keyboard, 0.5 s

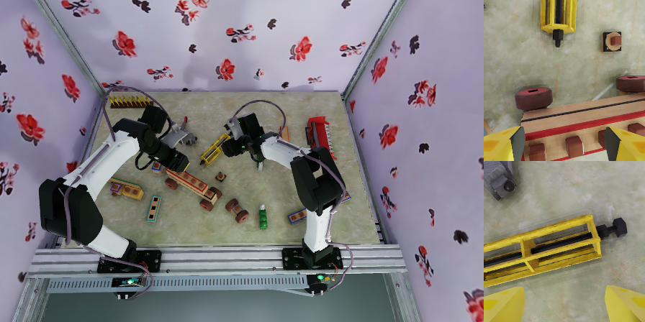R -20 842 539, -50 75 44, 77 15 62, 57. L -203 772 420, 35 93 12, 78 -22 -59, 58. Camera 912, 2 88 48, 100 -2 0

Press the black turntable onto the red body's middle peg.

R> d25 r6 w27 k7 e9 l5 L> d69 f22 s5 i1 e2 j6 x1
